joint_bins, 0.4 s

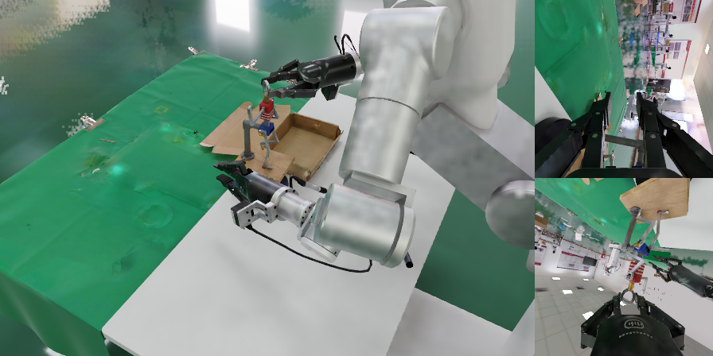R joints -4 25 -92 100 123 -51 148, 359 -4 373, 58 82 -1, -78 55 -29, 36. L joints -3 -55 148 -94 104 47 35, 385 190 227, 91 -31 -27, 25 -11 96, 30. Camera -159 901 1033, 37 -63 -68, -86 -50 0

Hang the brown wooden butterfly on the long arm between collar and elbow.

114 134 143 127 140 115 119 103 155 146 119 105 77 136 177 146
